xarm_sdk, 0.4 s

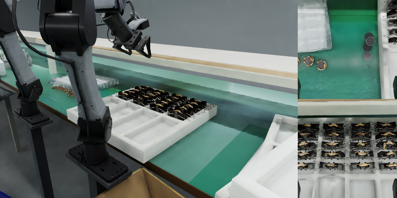R 302 -106 278, 70 1 -72, 1 -100 -1, 98. L 273 270 323, 49 -2 -87, 0 -100 2, 98. Camera -288 -689 400, 70 63 -35, 67 -74 0
right.set_servo_cartesian([301.6, -106.4, 278.4, -179.2, -44.1, 0.0])
right.set_gripper_position(845)
left.set_servo_cartesian([273.0, 270.2, 323.1, 178.5, -29.2, 0.9])
left.set_gripper_position(850)

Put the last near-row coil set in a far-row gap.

right.set_servo_cartesian([300.8, -103.0, 271.8, -180.6, -43.3, 0.3])
right.set_gripper_position(846)
left.set_servo_cartesian([273.1, 270.2, 323.3, 178.5, -29.3, 0.9])
